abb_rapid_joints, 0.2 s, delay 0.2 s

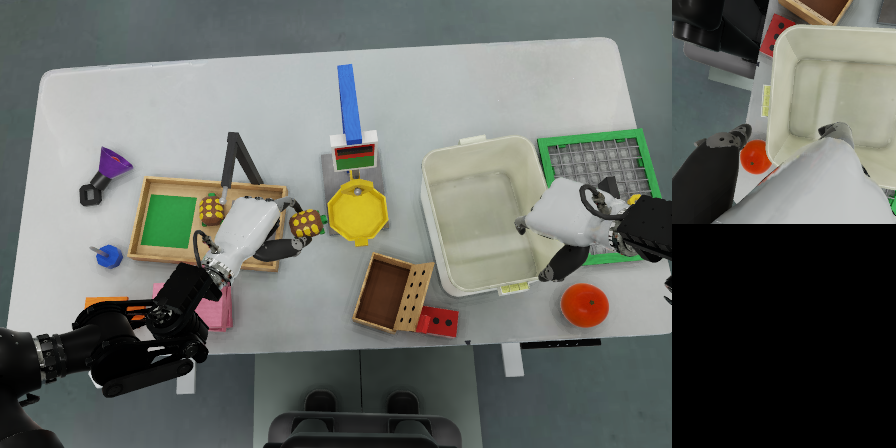R joints 122 -62 -51 105 -91 12 14, 341 -262 132, -18 9 -98, 95 28 -15, 60, tips 41 84 228, 50 164 224, 11 109 168, -6 123 161, -22 138 155. L joints -53 38 6 -101 86 34 28, 404 94 46, 25 -71 -66, 95 31 2, 40, tips -39 92 229, -49 151 230, -16 105 170, 1 120 164, 17 134 159. Camera 160 -10 869, 29 5 -96, 1 -100 -5
T_ROB_R: MoveAbsJ [122.1,-61.9,-51.0,105.3,-90.9,11.6,14.4], vmax, fine, tool0;
T_ROB_R: g_MoveTo 60.3;
T_ROB_R: Set_thumb [41.4,84.0,228.2];
T_ROB_R: Set_index [50.0,163.7,223.8];
T_ROB_R: Set_middle [10.8,109.2,167.9];
T_ROB_R: Set_ring [-5.8,123.4,161.1];
T_ROB_R: Set_little [-22.4,137.7,155.3];
T_ROB_L: MoveAbsJ [-53.4,38.4,6.2,-101.1,86.2,34.0,27.6], vmax, fine, tool0;
T_ROB_L: g_MoveTo 40.2;
T_ROB_L: Set_thumb [-39.4,92.5,229.5];
T_ROB_L: Set_index [-48.8,151.0,229.6];
T_ROB_L: Set_middle [-15.7,105.2,169.9];
T_ROB_L: Set_ring [0.8,120.2,164.3];
T_ROB_L: Set_little [17.5,134.2,158.6];

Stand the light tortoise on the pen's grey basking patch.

T_ROB_R: g_MoveTo 60.0;
T_ROB_R: Set_thumb [41.1,83.5,228.3];
T_ROB_L: MoveAbsJ [-44.6,42.7,2.5,-97.2,88.2,39.1,25.1], vmax, fine, tool0;
T_ROB_L: g_MoveTo 26.6;
T_ROB_L: Set_index [-49.2,151.6,229.6];
